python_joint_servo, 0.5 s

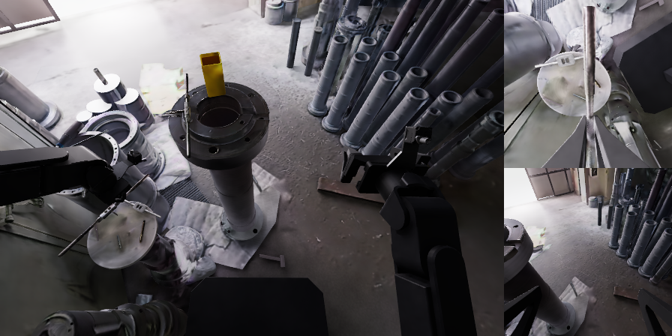R joints 14 4 -2 -124 -7 -2 41, 481 -220 400, 93 2 -37, 0 -100 -4, 99. L joints 52 -59 -98 85 69 3 -52, 452 383 214, -2 6 -100, -56 -83 -4, 8. Torso joints 0. Base. Camera 217 23 784, 50 0 -86, 1 -100 0
right.servo_j([0.246, 0.074, -0.031, -2.159, -0.120, -0.028, 0.724])
right.gripper.move(0.099)
left.servo_j([0.910, -1.027, -1.717, 1.487, 1.202, 0.048, -0.901])
left.gripper.move(0.008)
torso.move(0.000)
base.move(0.000, 0.000, 0.000)

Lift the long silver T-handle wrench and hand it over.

left.servo_j([0.927, -1.027, -1.604, 1.642, 1.269, 0.271, -1.061])
left.gripper.move(0.000)
